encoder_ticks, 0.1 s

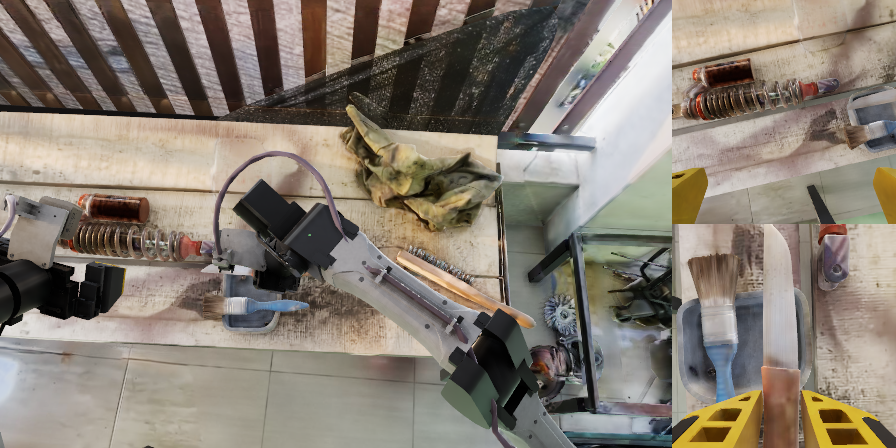R joints 51 138 133 -62 -12 -33, 322 148 106, 8 43 -90, 100 -7 5, 21. L joints 23 73 83 -73 21 33, 279 368 266, 54 -15 -83, -26 -97 0, 94. Camera 69 18 904, 38 2 -92, 0 -100 -2
2632,3620,3556,1347,1916,1677,21,2312,2875,2998,1218,2286,2427,94

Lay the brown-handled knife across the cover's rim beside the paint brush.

2638,3667,3634,1329,1890,1632,0,2312,2875,2998,1218,2286,2427,94
